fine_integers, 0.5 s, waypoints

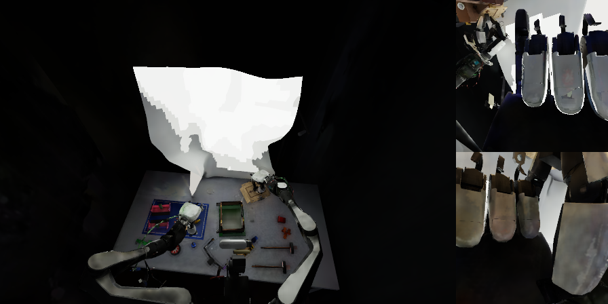R 600 -181 71, -22 59 -77, -93 -36 -1, 15, tips 44 92 67, 46 51 73, 26 76 6, 41 75 -7, 54 72 -21. L 374 164 153, -3 -65 -76, 96 -24 17, 94, tips 39 -131 70, 39 -9 76, 25 -71 7, 30 -78 -18, 50 -69 -22. Camera -42 23 1209, 64 -3 -77, -3 -100 1
59989,-18090,7059,-21828,14824,7686,1500,4422,9165,6687,4638,5060,7344,2599,7568,647,4070,7456,-750,5434,7222,-2126,37437,16412,15301,20363,14891,-5901,9400,3907,-13119,7045,3856,-900,7585,2537,-7109,663,2999,-7779,-1756,5040,-6895,-2168

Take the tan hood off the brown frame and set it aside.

59785,-17669,6631,-21697,14900,7772,0,4423,9177,6689,4638,5057,7345,2599,7568,647,4070,7456,-750,5434,7222,-2126,37429,16395,15306,20361,14888,-5904,9400,3907,-13118,7045,3855,-899,7586,2537,-7109,663,2999,-7779,-1755,5041,-6895,-2168
